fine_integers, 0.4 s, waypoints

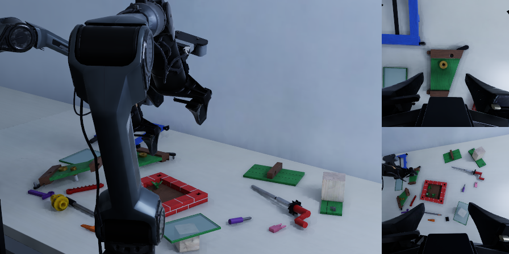R 267 -169 257, 51 17 -84, 4 -98 -17, 100. L 468 151 53, 33 5 -94, 13 -99 -1, 100. Camera -577 -894 577, 73 61 -31, 64 -77 0
26665,-16865,25702,-28581,138,-7865,9980,46822,15094,5341,-30587,-1964,-5292,9980

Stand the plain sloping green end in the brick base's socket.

26675,-16874,25700,-28580,138,-7866,9980,48167,15340,1760,-30546,-1947,-5524,9980
